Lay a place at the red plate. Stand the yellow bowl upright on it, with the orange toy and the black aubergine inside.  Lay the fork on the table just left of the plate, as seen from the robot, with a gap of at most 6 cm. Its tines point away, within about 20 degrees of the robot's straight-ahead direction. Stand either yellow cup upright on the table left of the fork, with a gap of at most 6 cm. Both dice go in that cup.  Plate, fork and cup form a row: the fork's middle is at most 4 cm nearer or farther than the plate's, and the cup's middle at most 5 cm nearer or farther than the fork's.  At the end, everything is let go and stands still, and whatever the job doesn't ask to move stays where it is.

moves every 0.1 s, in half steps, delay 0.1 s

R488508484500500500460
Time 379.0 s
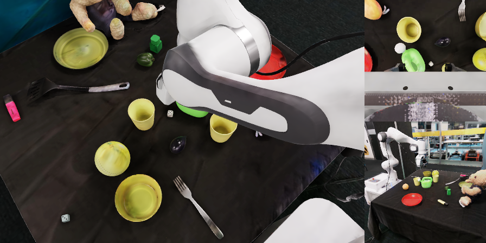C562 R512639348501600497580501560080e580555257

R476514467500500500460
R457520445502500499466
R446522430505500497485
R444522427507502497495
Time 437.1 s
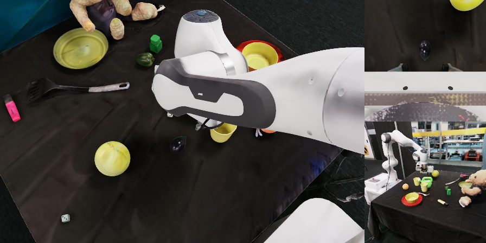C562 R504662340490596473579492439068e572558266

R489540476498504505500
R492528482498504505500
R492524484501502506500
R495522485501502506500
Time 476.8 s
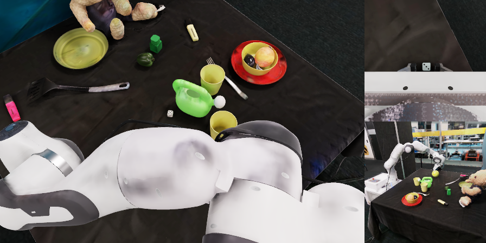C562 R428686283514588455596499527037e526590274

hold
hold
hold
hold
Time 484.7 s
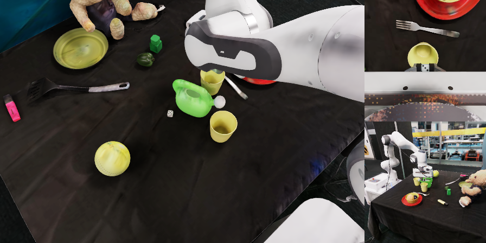C562 R527659382501600500425501566015e571563281

R493520510
R495520509
R495518509
R495512509
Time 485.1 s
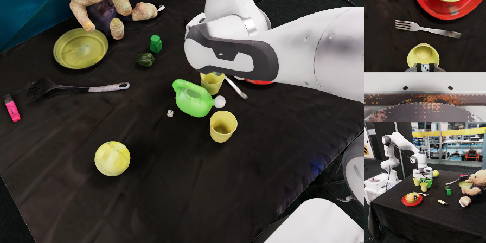C562 R527662382501600500425501566015e571564282

R494506507
R494502507
R494500507
R494500507
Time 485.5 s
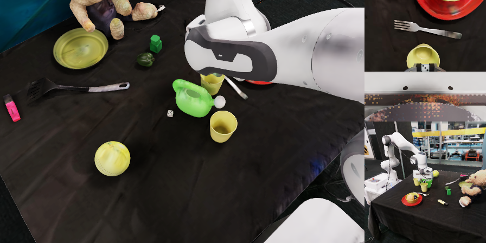C562 R527663382501600500425501566015e571564283

R494500507
R494500507
R494500505
R495500504
R495500504
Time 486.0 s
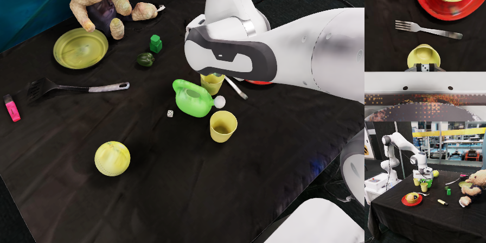C562 R527663383501600500424500565015e571564283

R495500504
R495500504
R495498504
R497498503
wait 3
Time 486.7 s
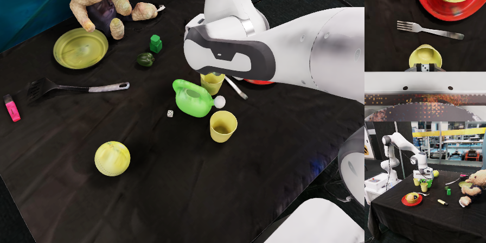C562 R527663383500600500424500565015e570565283

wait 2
R501516497
R501532497
R501532497
R500538500
R500536500
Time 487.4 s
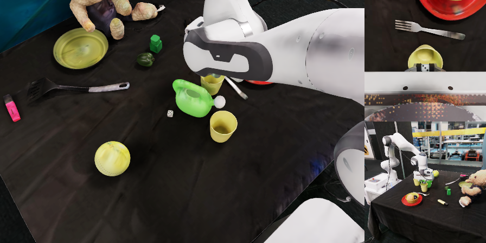C562 R527666383501600499424501565015e570566285

R501534497
R501528497
R502524495
R502520495
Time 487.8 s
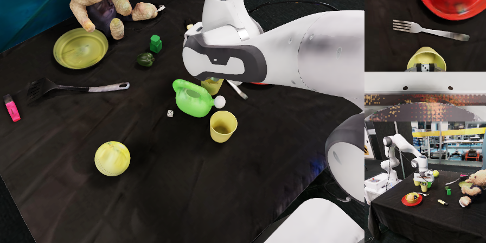C562 R526671384501600499424501565015e569567287

R503520492
R503520492
R503522492
R503518492
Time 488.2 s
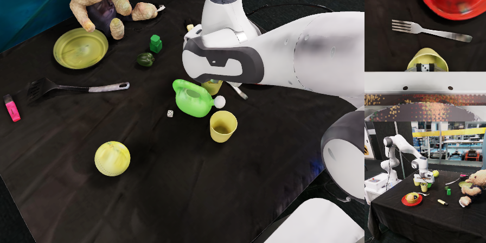C562 R526674384501600499424501565015e568568288

R504512489
R504506489
R504502489
R504502489
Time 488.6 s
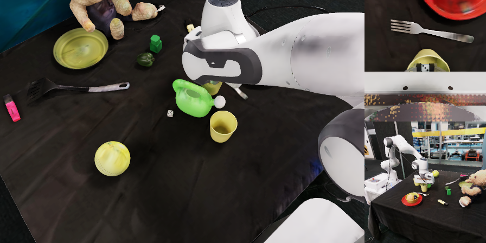C562 R526675384501600499424501565015e568569289

R504502489
R504502489
R504498489
R505494491
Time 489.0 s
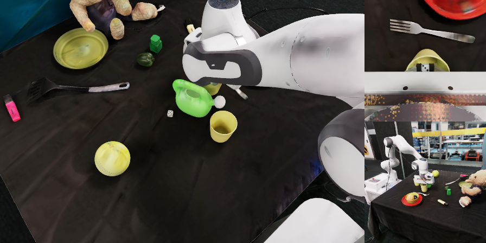C562 R526676384501600500424501565015e568568289

R504492494
R502490495
R502492495
R501496497
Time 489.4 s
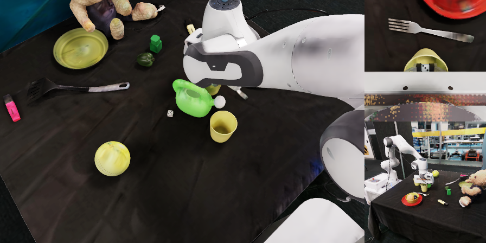C562 R527676383500600500424500565015e568568288

hold
hold
hold
hold
R499502503500500500514
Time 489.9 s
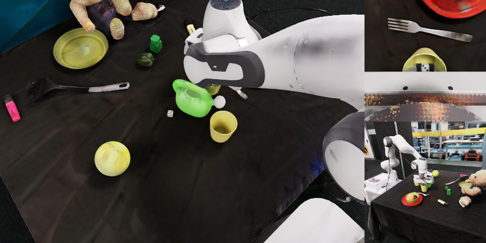C562 R527675383500600500424500565015e569568288

R499502503500500500508
hold
hold
hold
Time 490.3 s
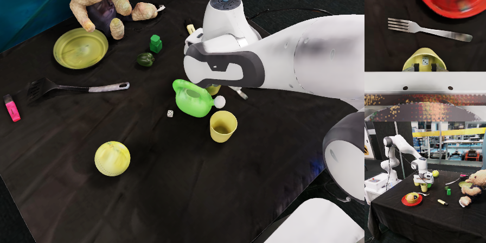C562 R527675383500600500424500565023e569567288

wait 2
R499480503
R499458503
R490422493
R482390484
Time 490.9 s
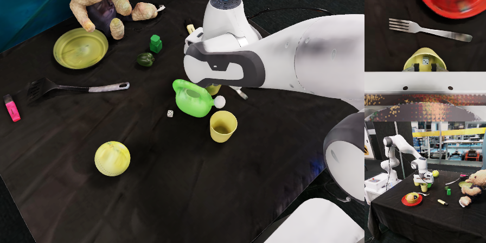C562 R527674383500600501424500565023e569567287

R464392466503494497500
R450408453508492494500
R443432443511490490500
R439458435513488485500
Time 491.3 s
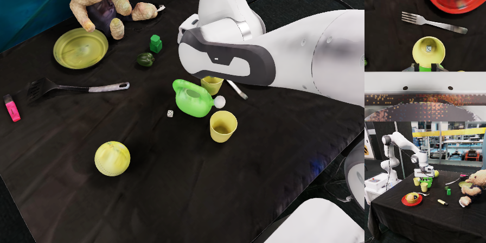C562 R521659380499600503422497562023e571563280

R441472430516488482500
R447478432516488482500
R445484433518488483500
R446490435521488484500
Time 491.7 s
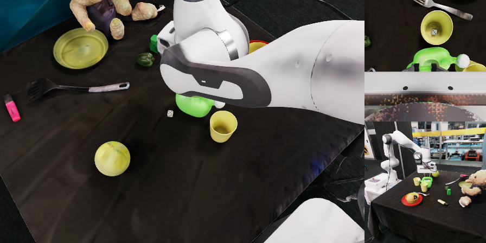C562 R509655370503600508417498556023e570561274

R447494438522488485500
R446510441522488485513
R447522443522486485513
R451530450520488486507
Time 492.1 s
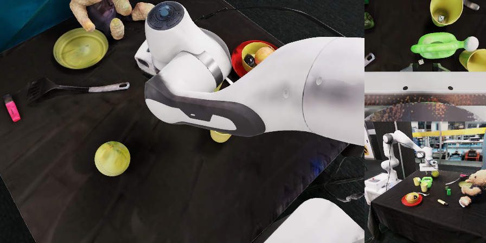C562 R499656361508598516413499549032e568560271

R461552463521488488500
R471564480519490489500
R481568493516492491500
R489568505510496493500
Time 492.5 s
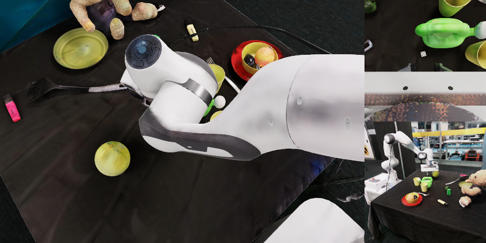C562 R493662354511596524410500543036e566561270

R493558514509498496500
R498548519509500496500
R500538520507500497500
R502532519507500497500
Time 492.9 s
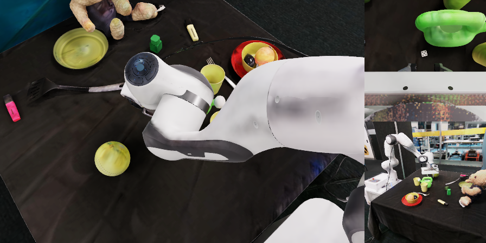C562 R492671354512596525409500541036e563563274

R502526519507500497500
R502524519507502497500
R502524519507502497500
R503524521509502496500
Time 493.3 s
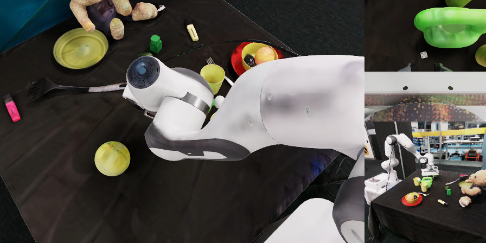C562 R493674354512596525409501541036e562564276

R500522520510500498500
R499516518508500498500
R499512516507500497500
R500508515507502497500
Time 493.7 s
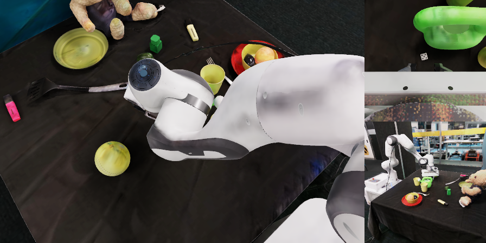C562 R493676355512596525409500541036e562565277

R500506513507502497500
R500504513507500497500
R500504513507500497500
R499504512505500497500
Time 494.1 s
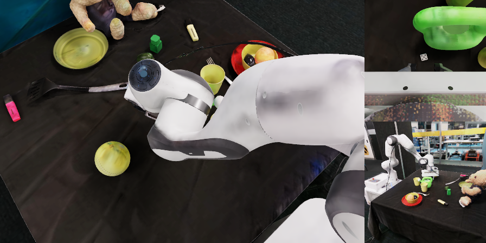C562 R493677355512596526409500541036e561565277

R495504509
R494502507
R493500503
R495498503
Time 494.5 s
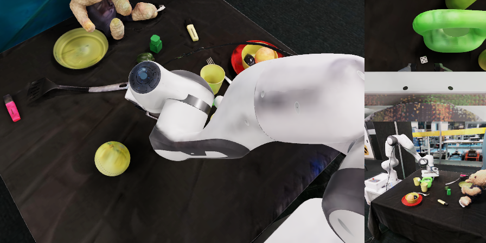C562 R494677357513595528409500542036e561565278

hold
hold
hold
hold
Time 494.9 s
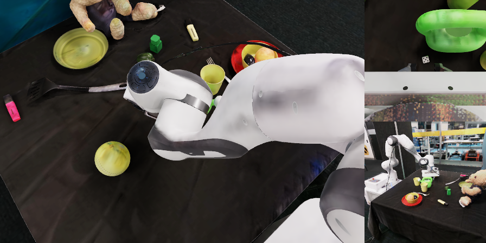C562 R493677357513595528409500541036e560565278

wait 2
R503514503
R505526506
R505524506
R502528508
R500528509
R498526510
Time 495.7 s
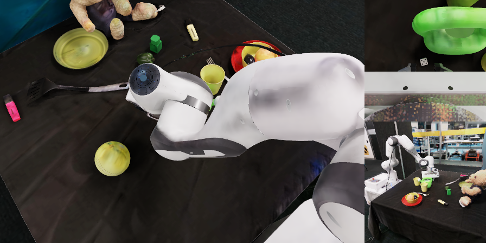C562 R494681358514595528409501542036e560566280

R500522509
R500520509
R499518507
R499518507
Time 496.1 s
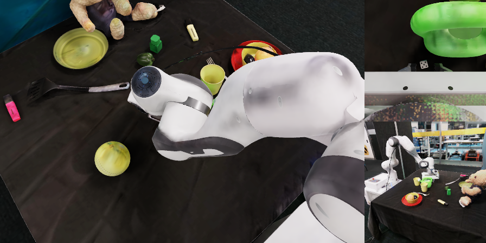C562 R495684358514595527409502542036e558568282

R499518507
R499512507
R498508505
R495502504
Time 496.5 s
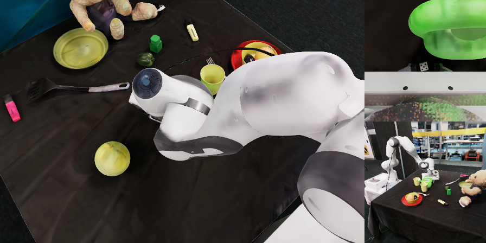C562 R495687359514595527409502542036e558569283

R496500502
R496500502
hold
hold
hold
